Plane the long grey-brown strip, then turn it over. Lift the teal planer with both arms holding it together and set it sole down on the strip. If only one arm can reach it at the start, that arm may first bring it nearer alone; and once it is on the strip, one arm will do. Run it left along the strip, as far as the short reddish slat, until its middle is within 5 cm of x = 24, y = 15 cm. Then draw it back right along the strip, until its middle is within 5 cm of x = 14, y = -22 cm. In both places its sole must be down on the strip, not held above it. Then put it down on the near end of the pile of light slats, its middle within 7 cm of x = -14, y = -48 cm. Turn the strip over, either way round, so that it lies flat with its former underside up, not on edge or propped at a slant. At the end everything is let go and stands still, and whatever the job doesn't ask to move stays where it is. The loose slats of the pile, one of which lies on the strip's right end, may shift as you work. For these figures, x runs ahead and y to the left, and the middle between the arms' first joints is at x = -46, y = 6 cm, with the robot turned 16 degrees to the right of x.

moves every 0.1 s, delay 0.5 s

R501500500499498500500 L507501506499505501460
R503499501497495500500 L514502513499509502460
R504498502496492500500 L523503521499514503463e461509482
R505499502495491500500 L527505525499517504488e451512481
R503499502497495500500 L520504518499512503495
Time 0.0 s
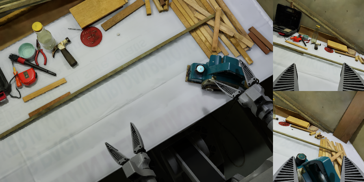C576 R593800345453536580574467558119e674756201 L481800280454534582576468556119e574761145

R503499502496495500500 L520503518499512503500
R504499502495492500500 L525504522498516504500
R503499503497494500500 L518503516499511503500
R503499502497494500500 L518502517499511503500
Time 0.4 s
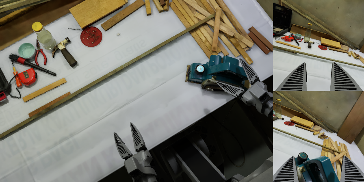C576 R594800345445540573567470568119e675759204 L488801287467534588586472543062e566764142

R504499502495492500500e517508525 L525504522498515504500e457516505
R503500502497495500500e515504520 L517503517499512503500e465512504
R502500502497494500500 L518502517499512503500
R503498501495491501500 L524504521498515504500
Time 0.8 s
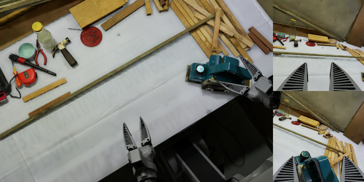C576 R595799345439544566561474574119e678763210 L496803293481534592593476528062e552769140

R503498503497494500500 L518502517499511503500
R502499503497494500500 L518502517499512503500
R503499502495492500500 L525504522499516504500
R503499503497494500500 L517502517499512503500
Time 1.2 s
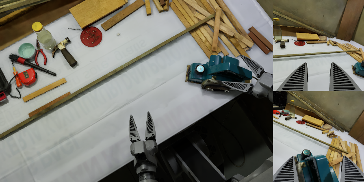C576 R597799345433547558554478581119e683766217 L504804300495536593597481512062e539774143

R503498503497494500500 L516502517499511503500
R504497502496492500500e515496529 L523503521499515504500
R503497503497494500500e512496523 L516502516499511503500
R502498502497493500467 L515501517499511504500
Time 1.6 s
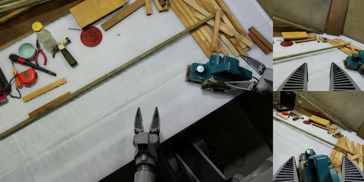C576 R599799346428550547545483588119e687767226 L513806308512538592599485493062e526779148

R503496502496491500467 L524504521498516504500
R502496504498494500484 L514501516499511504500
R501495504498494500500 L511500517500511504500
R502495502496491501500 L523504521499515504500
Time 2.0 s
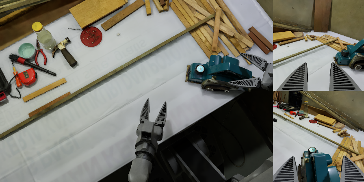C576 R600799347424553538538488592119e692767236 L520807314525540588597489478062e511782158

R502495503498493501500 L512501517499510504500
R502495504498494500500 L510499518500511504500
R502495502497493500500 L521503521499515504500
R501496503499496500500 L510499519500510504500
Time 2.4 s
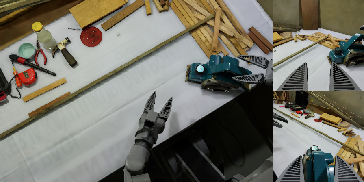C576 R602799347421555528529493595083e695766245 L530810321539543581591492460062e498783170

R500496503499497501500 L507497521500510505500
R500496502498496501500e507486513 L519502523499515505500
R500496502499497500500e508484510 L508498520501510504500
L506495522501509504500
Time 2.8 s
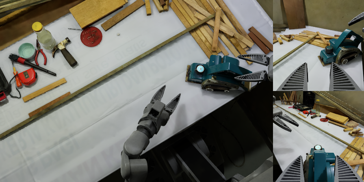C576 R603798347419556517519499598083e697764253 L540812327553547571582494443062e487782184

L516501519499512504500
L511496521501510504500
L508495519501508503500
Re505490500 L509498515500508502500
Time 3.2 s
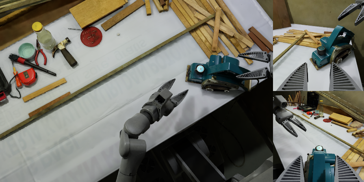C576 R604797348418556512515501599083e699762257 L546813334561550561572497431062e479778201

Re505489500 L507497514501507502500
R501502498 L505497512501505502500
R500501499 L504497508501503501500
L504498507501503501500
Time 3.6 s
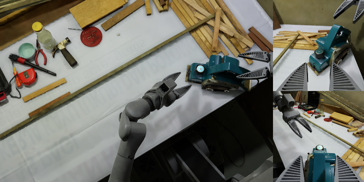C576 R604797348418556512515501599083e700759258 L552815339567554550561498421062e476775215

L504500505500503501500
Re503493500 L503499506500503501500
Re504491500 L503499506500503501500
L504499506500503501500
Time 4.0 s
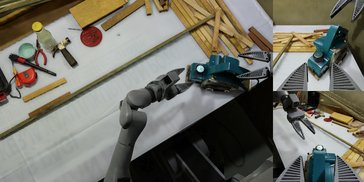C576 R604797348418556512515500599083e701757258 L555814343570556545555499416062e475772224

L504499505
L502498503
L500499501e496494502
Le496494502
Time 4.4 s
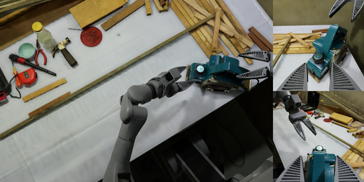C576 R603797348418556512515500599083e701756258 L557815345571557541551499414062e475771228

L498499502
L499499501
hold
hold
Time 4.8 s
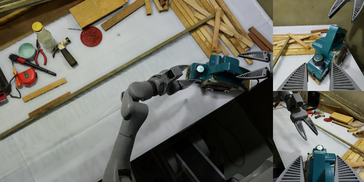C576 R604797348418556512515500599083e702755258 L558815346572557540549499413062e475770230

R494505501 L504504503
R488511502 L508510506
R481517502500499500500 L514515509
R477519504 L516518511
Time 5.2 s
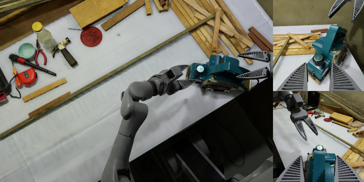C576 R604797348418556512515500599083e702755258 L558815346571557540549500413062e475769231

R486511504 L511511507
R488510504 L510509507
R486514504 L511511509
R486514503 L512511508
R489510503 L510508507
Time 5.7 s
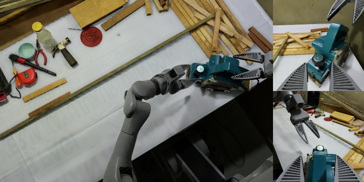C576 R597803349418556512515501599083e701756261 L562820349572557540549499413062e477771233

R491508503 L508506506
R493507503 L506504505
R494506502 L505503504
R496505502 L503503504
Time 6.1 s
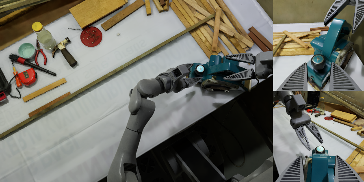C576 R592808349418556512515501599083e700757264 L567825351572557540549499413062e480772236

R496504502 L503503504
R496505502 L503503504
R496505501 L504502503
R496505501 L503502503
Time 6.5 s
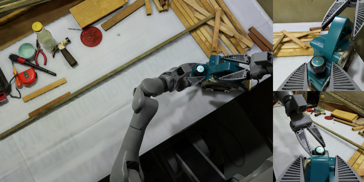C576 R589811350418556512515501599083e700758266 L570827353572557540549499413062e482773238

R498503501501499500460 L501502503501499501460
R499501501501499500460 L500501502501499501460
R500501500500499500460 L501500500500500500460
R500501501500499500460 L500500500500500500460
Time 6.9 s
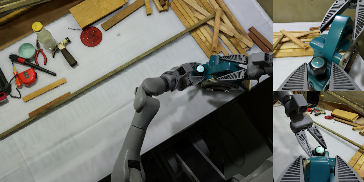C576 R587812350418556512515501599083e699758267 L571828353572557540549499413062e483774239

R499501501501500500460 L500500500500500500460
R499501500501500499460
hold
hold
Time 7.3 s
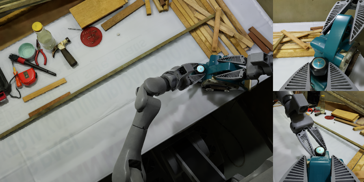C576 R587813350418556511514501599064e699758267 L571828354571557541550500414046e484774239

hold
hold
R500495500 L501494499
R500489500 L501488499
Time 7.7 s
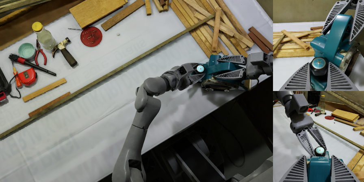C576 R587813351418556511514501599064e699758267 L571828354571557541550500414046e484774239

R499479501 L500479500
R497472502 L498472501
R490469504500499501490 L491468504500499500490
R483467507500498501490 L485467505
R474475512501496500490 L475475509501497500490
R468484515501495500490 L469484512501495500490
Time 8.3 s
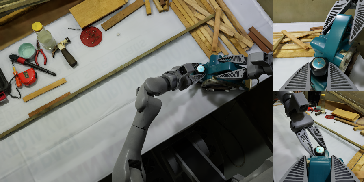C576 R587810350419557511514500599064e699757269 L571825354571557541550500414046e483773239

R478491510501496500490 L480492508500497500490
R477493510502496500490 L479494508501497500490
R469494513501495501490 L472495511501496500490
R477493510502496501490 L480495508
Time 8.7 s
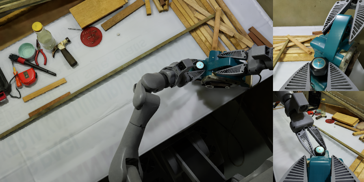C576 R581799353418556509511501599064e698755275 L565814356570558543552500415046e480770240

R480491509502497501490e489499521 L483494508501498499490
R475493510501497501490e487496525 L478495509501497499490
R475489512502496501490 L478493510501497499490
R479488511503496501490 L482491510502498500490
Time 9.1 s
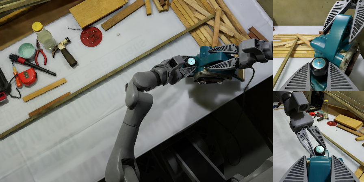C576 R571799357418557504506502600064e695752287 L555814359567559546557499418046e478768239

R482491508502497501490 L485494507501498500490
R483492507502497501490e491492516 L487495506
R485492506502497501490e491500514 L488495506501498499490
R485485509502498502490 L489492507
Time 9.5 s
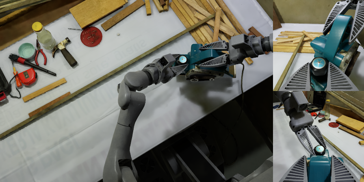C576 R564799360418557501503502600064e691749296 L547814362565558549560499420046e476767238

R485484509502498502490 L490490508
R485486508502498502490 L490493506502499500490
R484483509503497502490e488513513 L490491507
R483483509503497502490e484523512 L490491507502498500490
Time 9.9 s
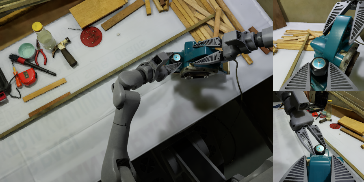C576 R559801362418558498500502600064e688745303 L542815363564559550562498422046e475765238

R481483509502498502490 L488492508
R480485508502498502490 L487494507501498499490
R478486509502497502490e473528513 L485494507501498499490
R476486510501496503490e469529514 L482494508501498499490
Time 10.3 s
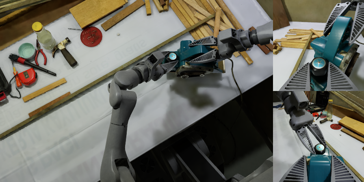C576 R555801364418558496497502600063e684748308 L537815365563559551564499423046e475765237

R469488510500496503490 L477495509501497500490
R467487512501496502490 L474495510501496500490
R463484515502495503490 L470493513502496500490
R461484516502495503490 L468493514502496500490
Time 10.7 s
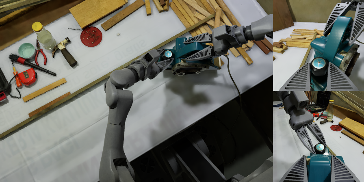C576 R550800367419559495494501600063e677756312 L532813367561558554566499425046e474764237

R459484516501495503490 L466494514501495500490
R459484516501494502490 L466493514501495500490
R472485510502496502490 L479494509
R474485509502497503490 L482494509502498500490
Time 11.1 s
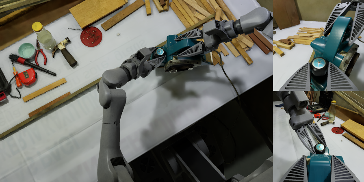C576 R539801371419558490489502599063e663764319 L522814370558558557570499429046e473762238

R474490509501496502490 L481498508501498500490
R473490509501496502490 L481498508501498500490
R482487506502497502490 L489496507
R485489504502498502490 L492498505501499500490
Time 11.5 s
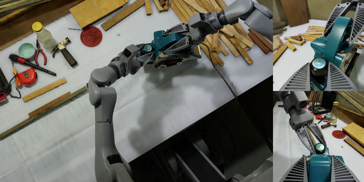C576 R527800376420558485484502599063e648765326 L509813375555558560575499433046e472759239

R485492504502498502490 L492500504
R485493504501498502490e490492506 L492500504501499500490
R487492503501497502490e492490507 L494500504
R490489504502498502490 L497498504e497493502
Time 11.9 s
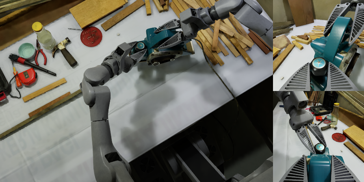C576 R520801379420558483480502598063e639764329 L502814377553558562577499436046e472757240

R490488503502499502490 L497497504e497493502
R489490501501498502490 L495497503501499500490
R489492501501498502490 L496499503
R489493501501498502490 L496500502
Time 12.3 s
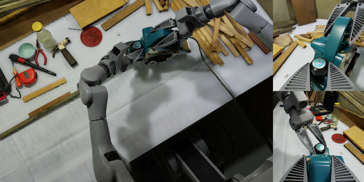C576 R517803380421558481478502598063e635763330 L499816378552558563578499437046e472756241

R491492501501498502490 L498500502
R493490500e501493504 L500498502
R495490500e504494503 L501497501
R496487501 L502496502
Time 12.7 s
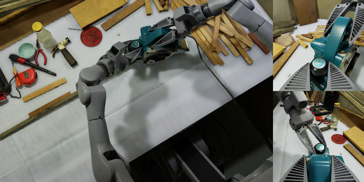C576 R515803382421558481478502597063e633762331 L497816379551558564578500438046e471755242

R496488500 L502495502
R496489500 L502496502
R495489500 L502496501
R495489499 L502496501
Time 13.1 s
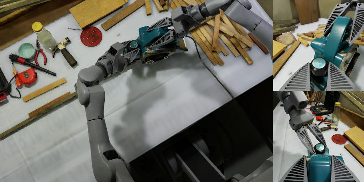C576 R514804382421558480477502597063e632761332 L496817379551558564579499438046e471755242

R496489499 L502496501
R495489499 L502497501
R495489499 L502497501
R495490499 L502497501
R495492500 L501499501
R495494499 L501502501
R495494499 L502501501
R495495499 L502502501
R495496499 L502503501
R495497499e504497501 L502504501
R495498499e504497501 L502504500
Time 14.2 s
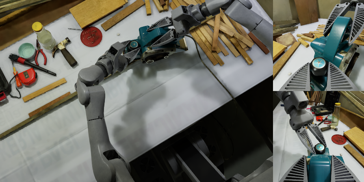C576 R514804382421558480477502597063e632761332 L496817379551557564578500438046e471755242

R500500500500500500490 L500500500
R500500500 L500500500500500500490
hold
hold
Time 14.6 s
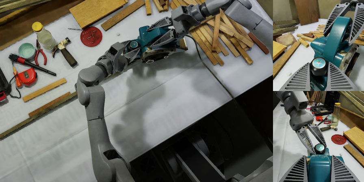C576 R513805382420557480476502597063e632761332 L496819379551557564579499438046e472755242

L500499500500500500518
L500499500500500500518
L501499501500500500517
R499497501 L500500500500500500505
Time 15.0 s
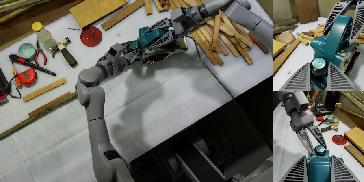C576 R513805381420557479476502597063e632760332 L496820379551558564578499438046e472756242

R499496500
R499496500
R498496500
R498495500 L494489493
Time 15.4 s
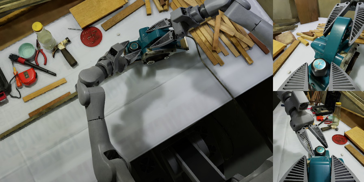C576 R513806381421557479477502597063e632760332 L496820379551558564578499438061e472756242

R498494500 L488478486
R498494500 L480478481499497500500
R498495500 L476483478498495500500
R498495500 L475485476498494500500
R498495499 L484492484498496500500
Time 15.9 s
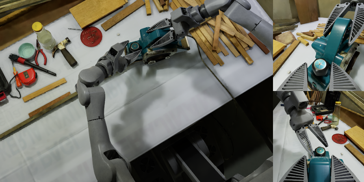C576 R513806382421558480477502597063e632760332 L496818378551557564578500438062e471755240

R498495499 L482501484497494501500
R498495500e503494503 L474504481497491500500
R498495500e503493503 L469505477496489500500
R498493501 L480507484496493500500
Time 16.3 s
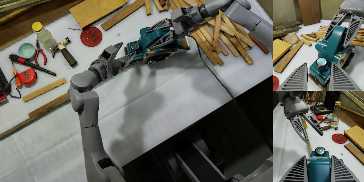C576 R513806382421558480477502597063e633760332 L487808371548558566582499442062e467754232

R498494500 L481509485497493500500
R498494500 L474509483497490500500
R497494500 L470512478495488500500
R497494500 L483510485496492500500
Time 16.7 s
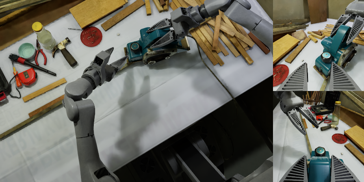C576 R513806381421558480477503597063e633759332 L477808364540560569588497452062e465754224

R497494500 L482509485497492500460
R497494500 L475509482496490500460
R497495499 L470513478495488500460
R497495499 L483509486497493500482
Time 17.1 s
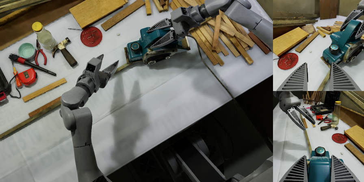C576 R514806382421558480477503597063e634759333 L467810358530563571593496464062e464755218

R498495499e503495502 L484510486497493500500
R498496499e503494502 L476509483496489500500
R498495501 L471511479496488500500
R498495501 L485509486497493499500
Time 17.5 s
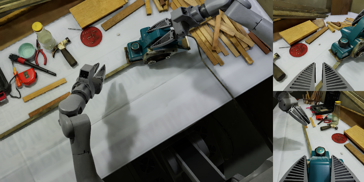C576 R514806382421558480477503597063e634759333 L457812352520567572597495478004e464757212

R498495500 L485510487497493499500
R498495499 L477509484496490500500
R498496499 L472511480496488500500
R498496500 L485508487498493499500
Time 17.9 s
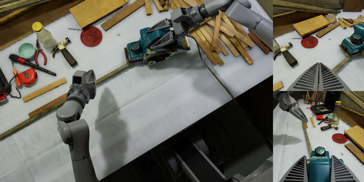C576 R513806382421558480477503597063e634758333 L447815346509570571600495491000e465758209

R498496500 L486509487497493499500e499497495
R498496499 L477509483496490500500e499497496
R497496499 L467510479495488501500
R497496499 L481507487497492500500
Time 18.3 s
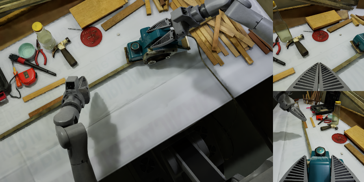C576 R514806382421558480477502597063e634757333 L437818340500573569600496505000e465760207

R498496499 L484508488498492499500
R498496499e503495502 L476508483497490499500
R497496499e503495502 L472512480496488500500e500499500
R498494501 L481508487497492500500e498496499
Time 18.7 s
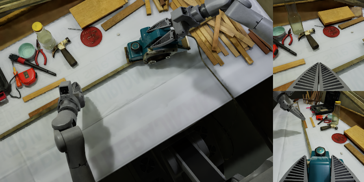C576 R514806382421558480477502597063e634757333 L428821333491576565598497518000e466760205

R498495501 L480505486497493500500
R498495500 L473507483497491500500
R498495499 L469508480497490500500
R498495499 L481506488498494500500
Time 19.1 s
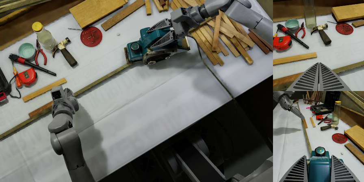C576 R513806381421558479477503597063e635757334 L420824328483578560595497531000e466762206

R498495499 L481506488498495500500
R497495499 L474507484499495500500
R497495499 L470508482499495500500e492481493
R498496499 L477506486499496500500e492481494
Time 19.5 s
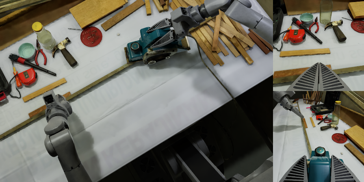C576 R514806382421558480477502597063e635756334 L409827321476580554591499542000e466760206

R498496500 L477501487499497501500
R497496500 L481501490
R497496499 L484502491
R497496498 L485502492
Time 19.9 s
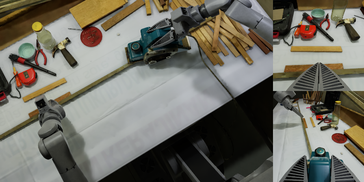C576 R514806382421558480477502597063e635756334 L402831316474582551588498548000e465758205

R497496498 L488502494
R498496499 L491501495e496488498
R498496499 L492500496500499501500e496488497
R498497499 L489497495
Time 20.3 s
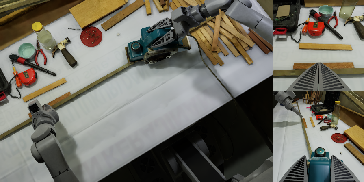C576 R514806382421558480477502597063e635756334 L395832312472582550587499550000e463752203

R498497499 L491499496
R498497499e502495502 L494501497
R498497499e502494502 L494501497
R500497502 L495500498
